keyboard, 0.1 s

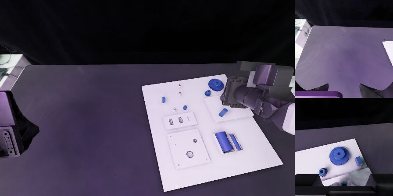R 306 457 297, 5 65 76, 100 1 -8, 32. L -259 277 97, -8 68 73, 100 2 9, 73. Camera 491, 1 84 55, 100 -1 0

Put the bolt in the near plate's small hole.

R> d1 x1
